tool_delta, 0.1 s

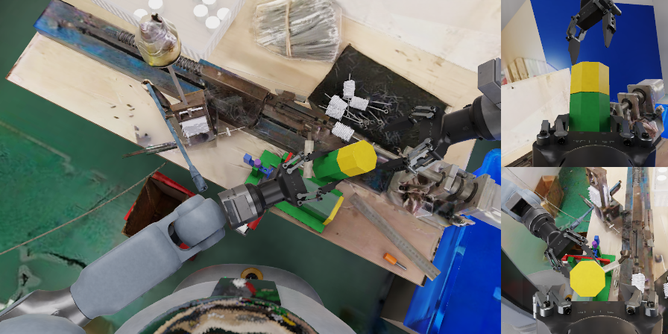R 241 730 236, -62 78 -1, 27 23 94, 79. L 172 820 229, 91 10 40, 37 23 -90, 58. Camera 1044, 0 96 27, 100 0 0

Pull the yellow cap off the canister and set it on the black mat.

R500500500500500500501 L505498501501498490489
